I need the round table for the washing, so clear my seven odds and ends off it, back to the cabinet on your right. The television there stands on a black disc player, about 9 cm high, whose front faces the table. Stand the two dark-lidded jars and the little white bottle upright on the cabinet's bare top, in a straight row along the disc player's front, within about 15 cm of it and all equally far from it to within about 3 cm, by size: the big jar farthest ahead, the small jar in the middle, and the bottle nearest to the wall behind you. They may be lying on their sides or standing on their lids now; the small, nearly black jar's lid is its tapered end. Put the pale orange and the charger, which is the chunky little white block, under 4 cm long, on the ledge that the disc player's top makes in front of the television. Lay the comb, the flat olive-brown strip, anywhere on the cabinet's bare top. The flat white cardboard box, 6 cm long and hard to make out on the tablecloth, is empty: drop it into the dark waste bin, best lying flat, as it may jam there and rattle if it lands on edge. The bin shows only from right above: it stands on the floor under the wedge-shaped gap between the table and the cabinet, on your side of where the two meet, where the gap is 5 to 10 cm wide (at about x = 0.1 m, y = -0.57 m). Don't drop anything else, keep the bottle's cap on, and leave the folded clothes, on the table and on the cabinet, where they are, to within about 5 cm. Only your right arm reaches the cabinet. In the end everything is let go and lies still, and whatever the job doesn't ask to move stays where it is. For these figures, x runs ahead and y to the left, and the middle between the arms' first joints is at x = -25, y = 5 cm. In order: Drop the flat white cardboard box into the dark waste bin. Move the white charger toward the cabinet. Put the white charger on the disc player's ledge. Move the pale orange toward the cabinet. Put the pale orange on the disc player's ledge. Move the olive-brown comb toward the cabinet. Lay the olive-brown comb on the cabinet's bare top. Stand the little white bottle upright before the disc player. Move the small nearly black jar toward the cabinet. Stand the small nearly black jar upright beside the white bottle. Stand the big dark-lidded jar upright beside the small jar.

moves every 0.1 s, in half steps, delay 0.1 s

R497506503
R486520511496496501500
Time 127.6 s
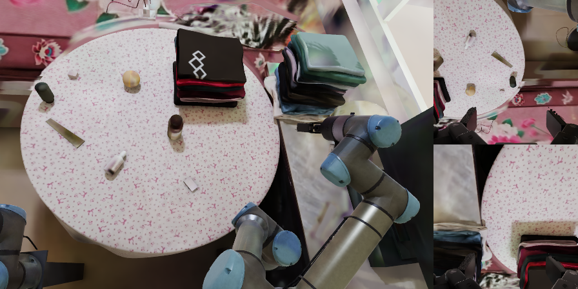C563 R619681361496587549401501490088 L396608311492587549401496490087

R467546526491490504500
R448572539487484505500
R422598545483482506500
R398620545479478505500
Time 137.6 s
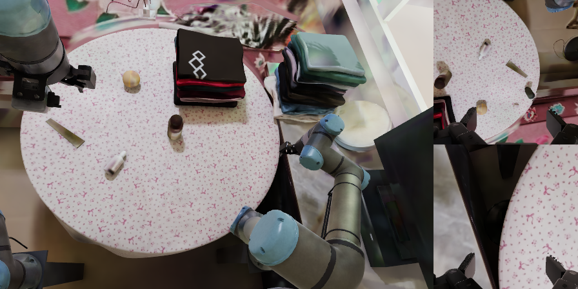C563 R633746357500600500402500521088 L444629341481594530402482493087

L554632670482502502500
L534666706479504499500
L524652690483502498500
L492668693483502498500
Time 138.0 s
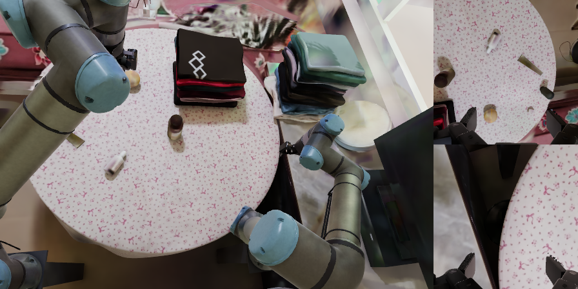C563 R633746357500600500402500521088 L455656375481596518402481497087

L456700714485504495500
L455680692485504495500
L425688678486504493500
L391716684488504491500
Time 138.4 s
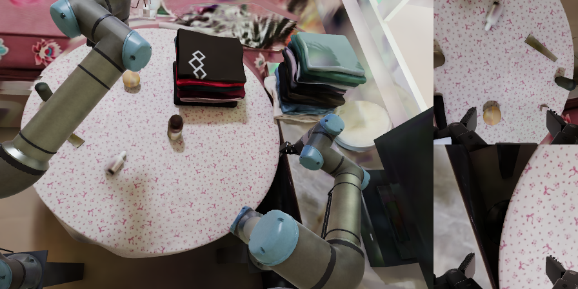C563 R633746357500600500402500521088 L449686409484598510401484501087

L397694664490502492500
L378692638492504492500
L354708629491504490500
L365686614492504492500
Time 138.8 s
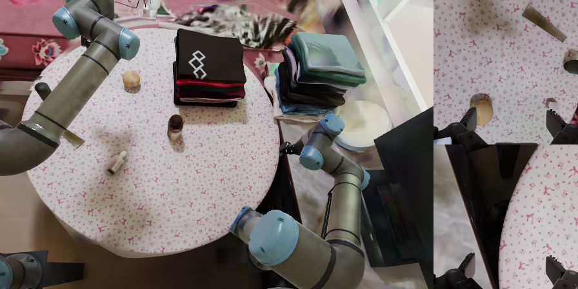C563 R633746357500600500402500521088 L430721437489599504401489504087

L366672587494502491500
L359672574496504491500
L371656563496502491500
L386632541498502492500
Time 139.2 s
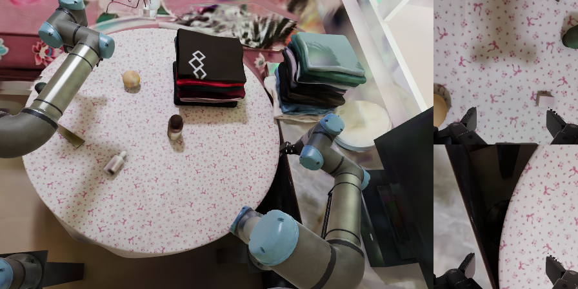C563 R633746357500600500402500521088 L403755454495600501400495506087

L396618531499502494500
L378636531498504492500
L426586515
L466538506
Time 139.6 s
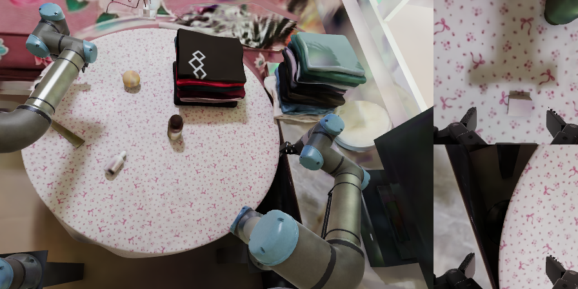C563 R633746357500600500402500521088 L385776460499600500400499508087

L490512500
L498502500
hold
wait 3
L500512500500512500475
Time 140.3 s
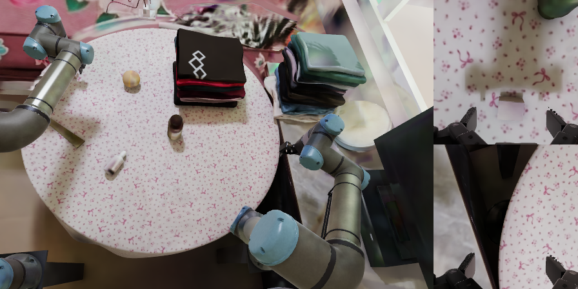C563 R633746357500600500402500521088 L382779460500600500400500509087

L499520502500524500475
L499528502500522500476
L498528500500510500490
L500524500
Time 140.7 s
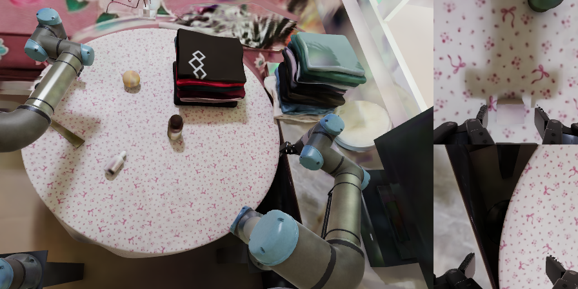C563 R633746357500600500402500521088 L382782461500600500402500519062

L500524500
L500516500
L500514500
L500508500500500500460
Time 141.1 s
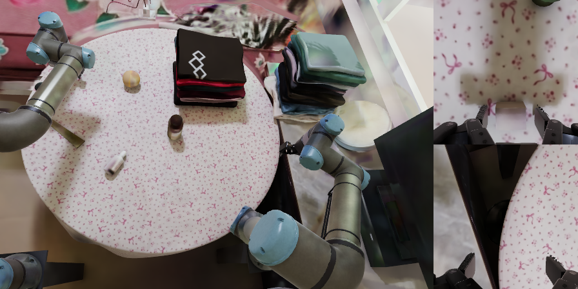C563 R633746357500600500402500521088 L382786461500600500402500519062

L500504500500500500460
L500502500500500500460
L500500500500500500460
L502498500500500500462
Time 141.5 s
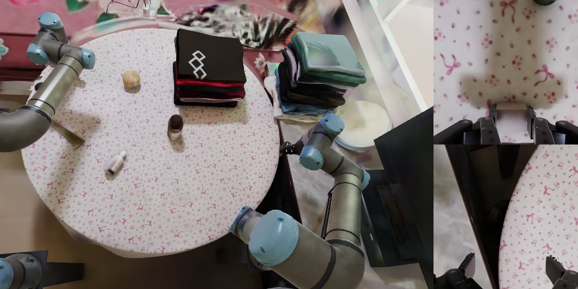C563 R633746357500600500402500521088 L382787461500600500402500519037

L502496500500500500462
L502476500500500500462
L500456500
L509422494
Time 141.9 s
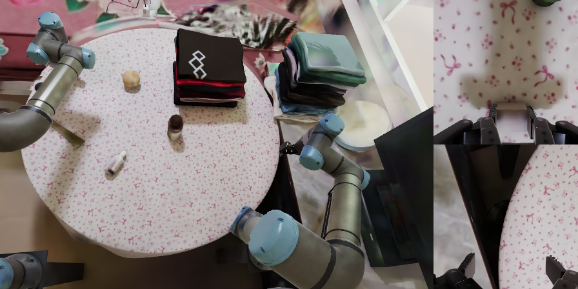C563 R633746357500600500402500521088 L382786460500600499402500519037

L516404488
L528406479
L535420473
L526452481
